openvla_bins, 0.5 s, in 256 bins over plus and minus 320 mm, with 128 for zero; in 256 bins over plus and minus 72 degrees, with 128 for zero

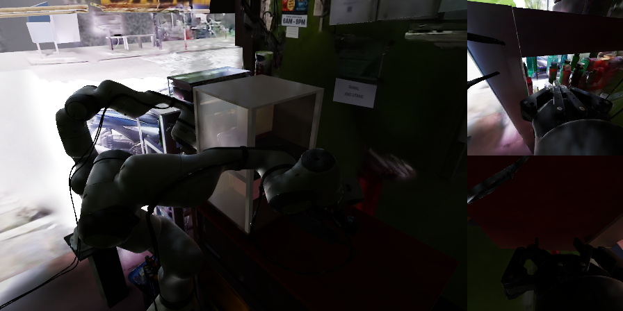R 299 214 847, 35 60 72, -71 -33 62, 87. L -247 -114 1485, -38 -19 90, 92 -19 35, 0. Camera 677, 0 -89 -46

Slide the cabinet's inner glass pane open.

128 128 128 128 128 128 254 146 121 141 129 131 130 1
